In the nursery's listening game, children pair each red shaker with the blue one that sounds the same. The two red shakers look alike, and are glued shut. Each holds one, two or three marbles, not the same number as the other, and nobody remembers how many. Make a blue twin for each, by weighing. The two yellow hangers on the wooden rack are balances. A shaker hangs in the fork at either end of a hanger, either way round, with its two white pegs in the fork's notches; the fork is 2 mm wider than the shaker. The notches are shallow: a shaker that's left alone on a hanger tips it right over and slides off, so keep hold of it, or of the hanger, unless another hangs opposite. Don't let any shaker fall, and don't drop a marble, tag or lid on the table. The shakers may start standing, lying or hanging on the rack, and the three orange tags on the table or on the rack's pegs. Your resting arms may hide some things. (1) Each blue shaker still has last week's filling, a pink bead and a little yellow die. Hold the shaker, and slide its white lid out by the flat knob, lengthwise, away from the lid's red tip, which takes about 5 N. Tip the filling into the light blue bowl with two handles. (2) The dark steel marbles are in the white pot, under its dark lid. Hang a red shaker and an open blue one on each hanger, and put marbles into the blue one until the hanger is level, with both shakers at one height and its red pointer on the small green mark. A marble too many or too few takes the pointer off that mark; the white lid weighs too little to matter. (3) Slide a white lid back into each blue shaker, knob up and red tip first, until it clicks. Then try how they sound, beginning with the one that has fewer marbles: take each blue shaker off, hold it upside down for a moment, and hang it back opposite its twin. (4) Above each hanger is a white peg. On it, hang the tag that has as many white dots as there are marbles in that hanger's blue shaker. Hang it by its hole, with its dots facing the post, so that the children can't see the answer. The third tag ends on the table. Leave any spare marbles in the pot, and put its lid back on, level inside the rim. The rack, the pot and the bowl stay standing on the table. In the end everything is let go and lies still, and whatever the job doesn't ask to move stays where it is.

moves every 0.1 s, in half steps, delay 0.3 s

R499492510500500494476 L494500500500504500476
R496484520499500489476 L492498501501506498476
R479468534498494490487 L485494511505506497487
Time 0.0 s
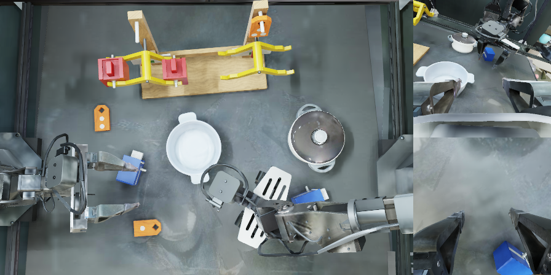C583 R526700242483598514544495589059 L471672248595532501490528595059

R467456542497488495500 L481492516508508496500
R460450547497484500500 L480486530512504495500
R457448548498484506500 L478484542515502494500
R457448548498482509500 L480478554516498493500
R456446549498480512500 L480478564521494491500
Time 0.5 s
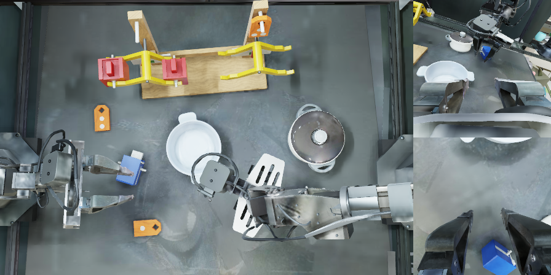C583 R525697247490599512540493591036 L468672249595532497494528596036

R457444550500480516500 L480476567522490493500
R457442550501480517500 L480470567521490491500
R459436552503480518500 L480470567521488494500
R458432553502480520500 L477470570522488495500
R459430554503482521500 L477468567521488497500
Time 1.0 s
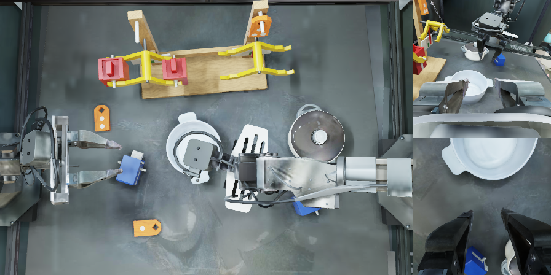C583 R517688260485598509523495597036 L463668263596527505491516598036

R463432556505482522500 L477462570521488497500
R465430557506482524500 L477460570521490500500
R465430557505482525500 L477460567520490504500
R466428558505484525500 L473460569519490508500
R468428559506484524500 L473464566517492511500
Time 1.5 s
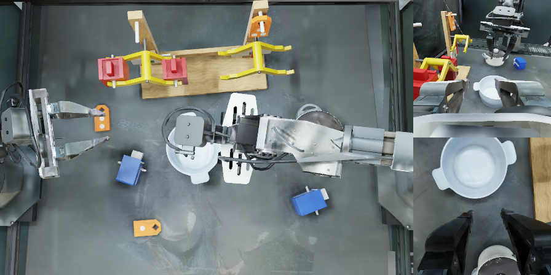C583 R511680272474596508508494600036 L457663277595524517481503598036

R472430560506486526500 L466466568511496518500
R472428560506486526500 L463466568507498522500
R473428563505488528500 L463472563501504530500
R473430563505490528500 L466476555494510535500
R474434565501492530500 L477478543488516532500
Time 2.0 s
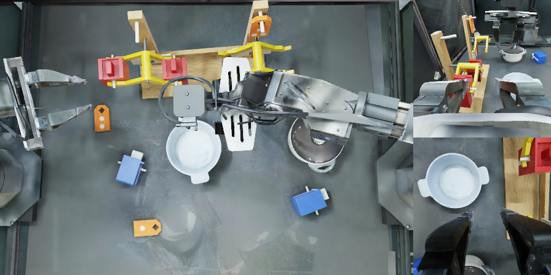C583 R507671286461592506494491599036 L450658291592531525477491597036

R474438565497494531500 L486480532485518530500
R479454543496498523500 L495482522491512516500
R479468537489504522500 L501484517495510512500
R473474532484504525500 L507484514495510509500
R478476526488504521500 L507482511496506505500
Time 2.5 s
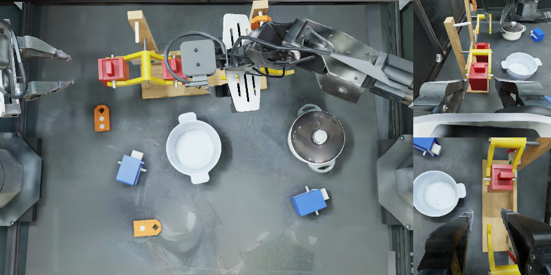C583 R504662300446584504489488599036 L444656300583555512488496599036

R484480525487506518500 L516488509
R480480517486506517500 L525496511
R477488509490504512500 L529498512
R475490505496502507500 L529496512504500495500
R476490503500500506500 L525494511504500493500
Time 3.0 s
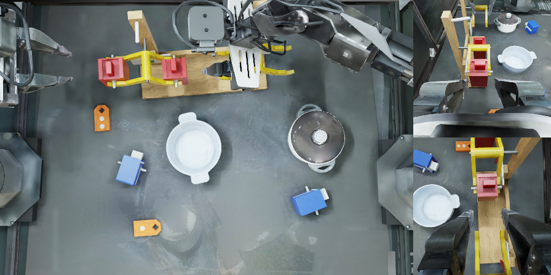C583 R501661306437577497492497600036 L444656301579561505493500600036

R479488500500500506500 L519490508504500493500
R480488496502500507500 L512488508504498495500
R478488495502500507500 L509488502
R477490493500498506500 L507488504
R478494492 L507488504
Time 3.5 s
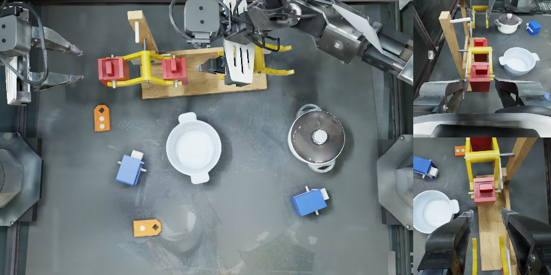C583 R499663307435576496494500600036 L448658302579560505494500600036

R480488493500498506500 L507488504
R484482494502498507500 L507488504
R485480493502498507500 L506488502
R487478494500498506500 L506488502
R488480492 L506488502
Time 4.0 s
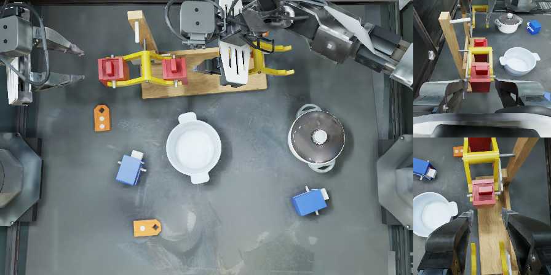C583 R497665308435576496495501600036 L448658302579561506494499600036

R488480492 L506488502
R488478495 L506488502
R488478495 L506488502
R490480494 L505488504
R490480494 L503488503
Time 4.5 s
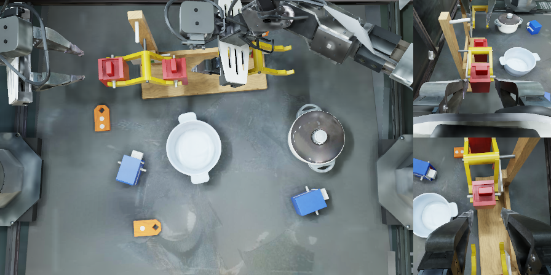C583 R497665308435576496494501600036 L448658302579561506494499600036

R490480494 L503490503
R490480494 L503492503
R490480494 L503492503
R488480495 L503492503
R493484496 L502492504
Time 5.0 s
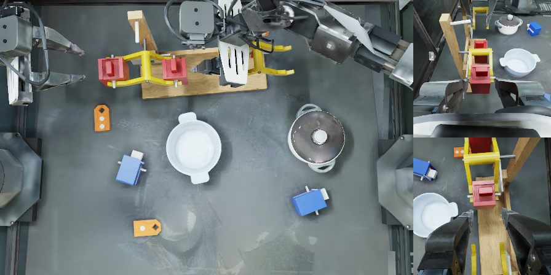C583 R497665307435576496494501600036 L449657302580560506493499600036

R496490499 L503492503
R498492499 L502494501
R498492499 L502494501
R498492499 L502494501
R498492499 L500494503
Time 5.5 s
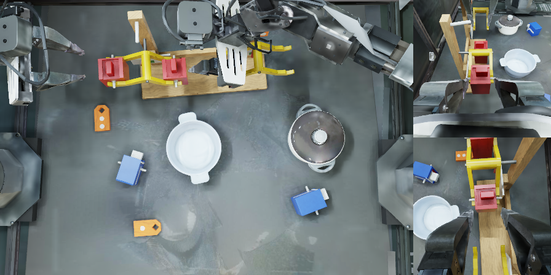C583 R496663307434575495494501600036 L449657302580560506493499600036

R498492499 L503496503
R498492499 L500496503
R498494499 L500494503
R500494500 L502494501
R500496500 L500496503
R500496500 L500496503
R500496500 L500496503
R500496500 L500496503
R500496500 L500496503
R500496500 L500494503
R500496500
R500496500
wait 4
R491504495503500500500 L512510502
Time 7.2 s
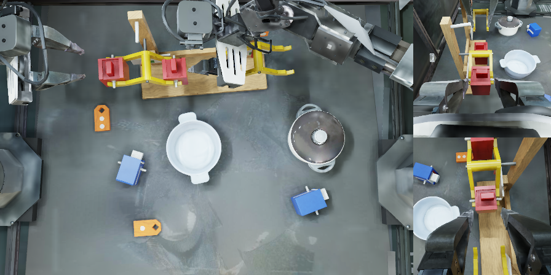C583 R495663307433574495494500600036 L449656302580559506494498600036

R482512493 L524520502
R474522494503498500500 L534528500
R473536495 L534530497496502502500
R479542500 L524528497
R483538501 L517526496
R486534501 L514524496
R486534501 L515520494
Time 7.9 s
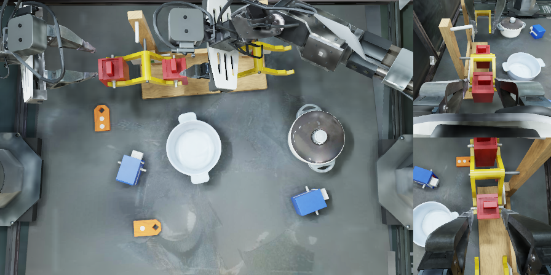C583 R491664305432573497493497600036 L454659304581559507493498600036

R487532500 L512520495
R490530502 L509520492
R490530499 L508518494
R489528501 L509520492
R490528499 L509520492
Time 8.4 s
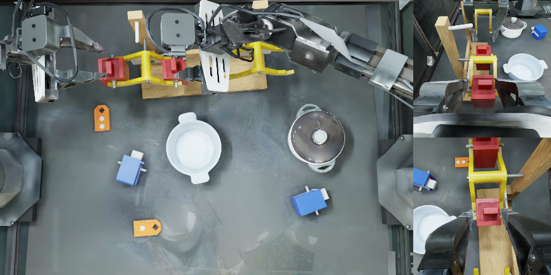C583 R488667305432574497493498600036 L457661304581559507492499600036

R493526499 L505518491
R497522500 L502516491
R499520502 L499516492
R500520503 L499514492
R500518503 L499514492
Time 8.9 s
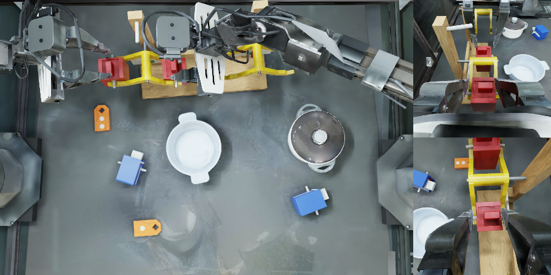C583 R487669305432574497493497600036 L459662304581559507492499600036

R502520501 L499514492
R502520501 L499514492
R502516501 L499514492
R502514501 L499514492
R502514501 L498512490
R502512501 L498512490
R502508501 L499510492
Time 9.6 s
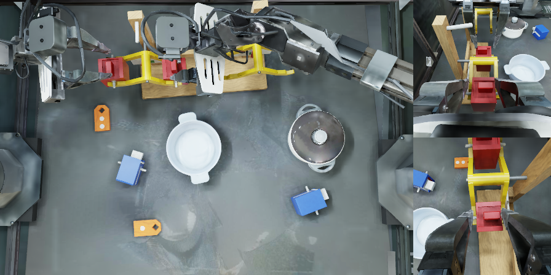C583 R486670305433574497493498600036 L459662304581559507492499600036

L501510493
R502504501 L501510493
R502504501 L500510494
L500508494
L500508494
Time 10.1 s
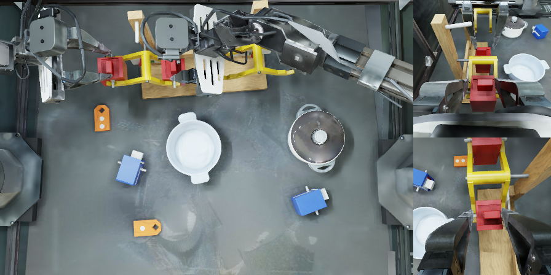C583 R486671305433574496493498600036 L459663304581559507493499600036

L500508494
L500508494
L500508494
L500508494
L500508494
L500508494
L500508494
L500508494
L500508494
L498508496
L498506496
hold
R500500500500500500464 L500502497500500500464
R500500500500500500464 L500502497500500500464
R501502493498498499478 L500502500500500500477
R502502504 L498502499500500500477
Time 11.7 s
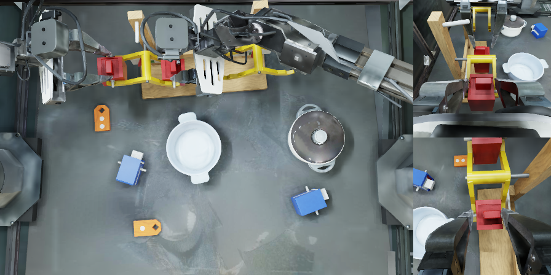C583 R486671306433574497493498600029 L459664303580559506493500600030

R504502508 L498502499500500500477
R505504507
R504504508
R504504508
R504504508
